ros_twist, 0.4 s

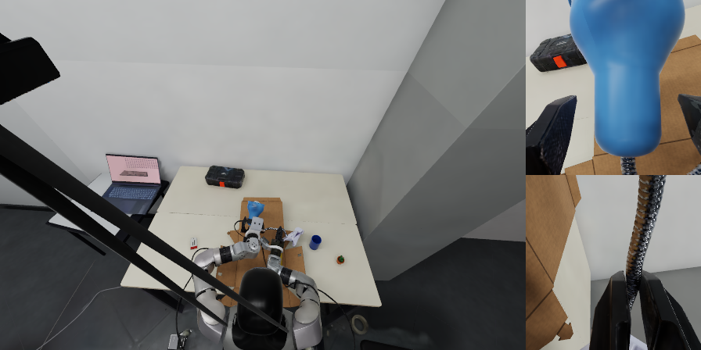R 417 -76 126, 98 -16 10, -12 -10 99, 10. L 425 58 188, 96 5 -27, -3 -96 -29, 73. Camera -79 -15 1034, 69 4 -72, 5 -100 0

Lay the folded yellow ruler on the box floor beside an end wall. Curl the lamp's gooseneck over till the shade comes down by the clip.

right_twist: {linear: {x: 0.000, y: 0.000, z: 0.000}, angular: {x: 0.00, y: 0.00, z: 0.00}}
right_gripper: {position: 0.000}
left_twist: {linear: {x: 0.016, y: 0.001, z: -0.005}, angular: {x: 0.00, y: 0.00, z: 0.00}}
left_gripper: {position: 0.074}
